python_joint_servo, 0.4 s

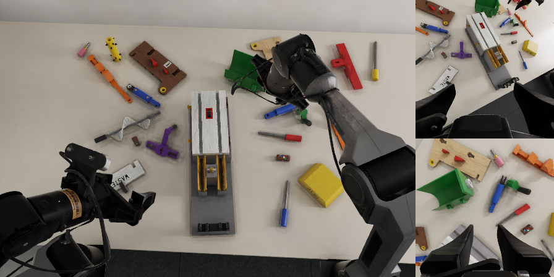R joints 26 113 -98 -6 67 73, 409 -124 150, 22 -3 -98, -70 -70 -13, 36. L joints -47 40 -46 1 66 -26, 130 171 253, 42 -39 -82, -36 -90 25, 95. Camera -3 12 840, 38 3 -93, 5 -100 -1
right.servo_j([0.449, 1.964, -1.709, -0.101, 1.169, 1.270])
right.gripper.move(0.036)
left.servo_j([-0.821, 0.694, -0.800, 0.012, 1.144, -0.462])
left.gripper.move(0.095)

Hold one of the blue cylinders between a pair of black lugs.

right.servo_j([0.370, 2.103, -1.785, -0.136, 1.190, 1.422])
